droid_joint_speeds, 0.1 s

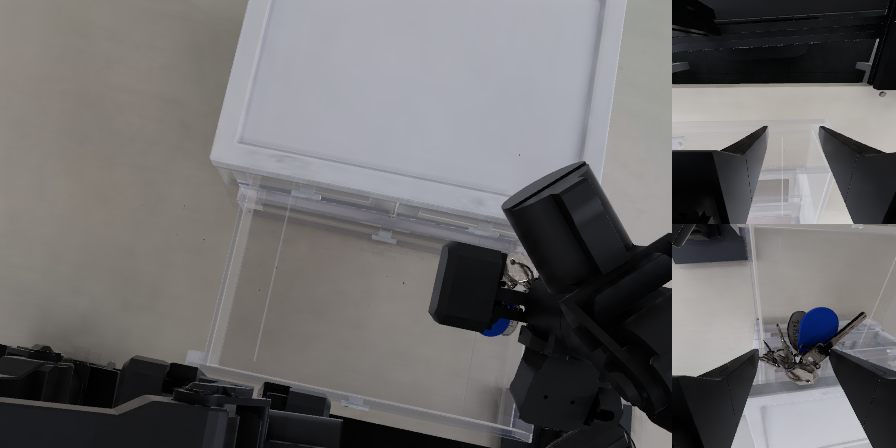R joints 39 65 78 -89 1 -137, 150 -167 247, 20 13 -97, 5 99 14, 62. L joints -90 78 56 -70 -9 94, 28 79 125, 15 4 -99, 6 100 5, 47. Camera 68 -18 869, 19 3 -98, 14 -99 0

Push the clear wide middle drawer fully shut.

[0.00, 0.00, 0.00, 0.00, 0.00, 0.00, 0.35, -0.03, 0.07, -0.02, 0.08, 0.00, -0.02, 0.44]
